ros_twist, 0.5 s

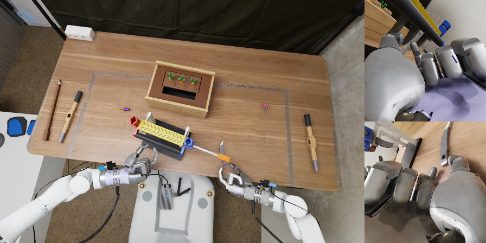R 382 -242 17, 90 36 -26, 36 -93 -4, 31, tips -64 -140 231, -60 -179 231, -30 -142 132, -10 -145 128, 10 -152 121. L 429 88 123, 90 -36 26, -38 -92 4, 19, tips -53 158 213, -52 186 215, -24 158 120, -4 160 116, 15 166 107. Camera 337 -46 882, 26 2 -96, 8 -100 0

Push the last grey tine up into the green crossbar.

right_twist: {linear: {x: 0.026, y: 0.011, z: -0.015}, angular: {x: 0.00, y: 0.00, z: 0.01}}
right_gripper: {position: 0.021}
right_thumb: {thumb_x: 0.004, thumb_y: -0.008, thumb_z: -0.002}
right_index: {index_x: 0.001, index_y: 0.003, index_z: -0.001}
right_middle: {middle_x: 0.000, middle_y: 0.000, middle_z: 0.000}
right_ring: {ring_x: 0.000, ring_y: 0.000, ring_z: 0.000}
right_little: {little_x: 0.000, little_y: 0.000, little_z: 0.000}
left_twist: {linear: {x: 0.000, y: 0.000, z: 0.000}, angular: {x: 0.00, y: 0.00, z: 0.00}}
left_gripper: {position: 0.021}
left_thumb: {thumb_x: 0.000, thumb_y: 0.000, thumb_z: 0.000}
left_index: {index_x: 0.000, index_y: 0.000, index_z: 0.000}
left_middle: {middle_x: 0.000, middle_y: 0.000, middle_z: 0.000}
left_ring: {ring_x: 0.000, ring_y: 0.000, ring_z: 0.000}
left_little: {little_x: 0.000, little_y: 0.000, little_z: 0.000}
